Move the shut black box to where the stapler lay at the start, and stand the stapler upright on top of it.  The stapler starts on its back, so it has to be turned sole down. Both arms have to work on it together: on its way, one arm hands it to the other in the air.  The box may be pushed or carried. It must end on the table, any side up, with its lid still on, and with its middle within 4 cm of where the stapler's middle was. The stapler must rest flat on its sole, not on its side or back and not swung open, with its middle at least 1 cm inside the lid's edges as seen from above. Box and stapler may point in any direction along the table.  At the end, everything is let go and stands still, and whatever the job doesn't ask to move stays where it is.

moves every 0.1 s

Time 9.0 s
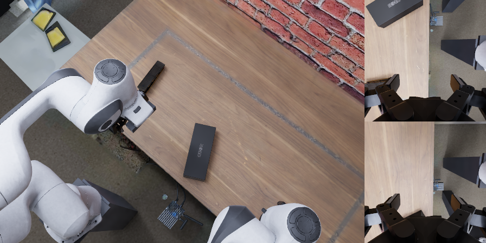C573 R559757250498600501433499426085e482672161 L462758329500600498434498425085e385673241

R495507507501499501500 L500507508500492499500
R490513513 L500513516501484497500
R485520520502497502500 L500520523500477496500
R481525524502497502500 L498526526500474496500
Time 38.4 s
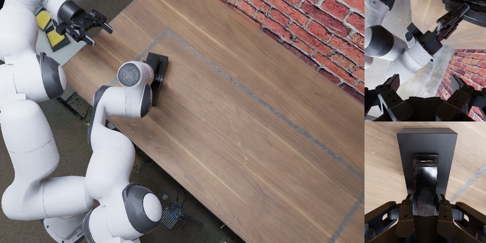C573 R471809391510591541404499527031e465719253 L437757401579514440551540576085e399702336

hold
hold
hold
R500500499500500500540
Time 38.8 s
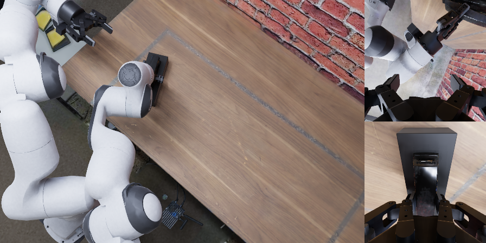C573 R471809391509591541404498526031e465719253 L437757401579514440551540576085e399702336

R500500499500500500540
R500500499500500499540
R500500499500500499540
R500501499500500499536
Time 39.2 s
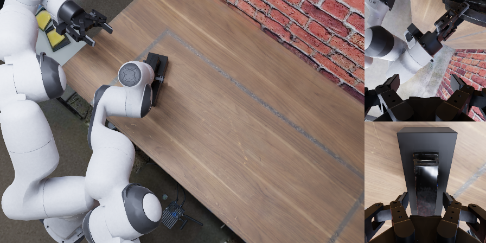C573 R472809391510591541404498526062e465720253 L437757401579514440551540576085e399702336

R500501499499500500527
R500501499499500500518
R500501499499501500509
hold
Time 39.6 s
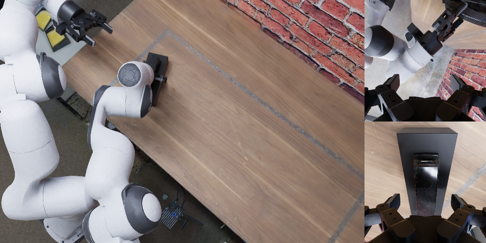C573 R471809391510591541404499526085e465720253 L437757401579514440551540576085e399702336

hold
hold
hold
hold
hold
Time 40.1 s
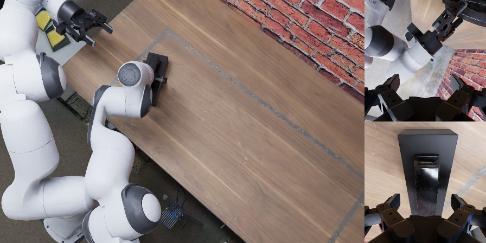C573 R472809390510591540404499526085e465720253 L437757401579514440551540576085e399702336

hold
hold
hold
R499484495
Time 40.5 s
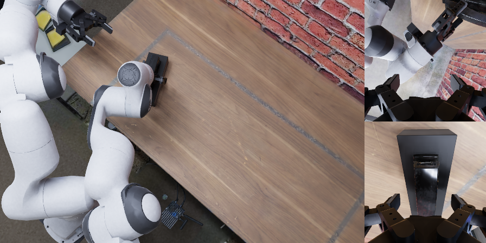C573 R471809390510591540404499527085e464719253 L437757401579514440551540576085e399702336

R497469489
R496455482
R495447475
R496445469
